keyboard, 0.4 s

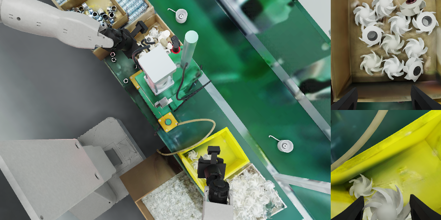R 169 1007 -91, -1 89 45, 100 2 -2, 51. L -131 990 385, 31 92 24, 62 0 -78, 60. Camera 1117, -1 99 11, 100 1 0

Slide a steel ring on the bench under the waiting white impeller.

R> a2 r12 i2 q3 x41 L> a54 f13 s92 i4 e9 l5 x20
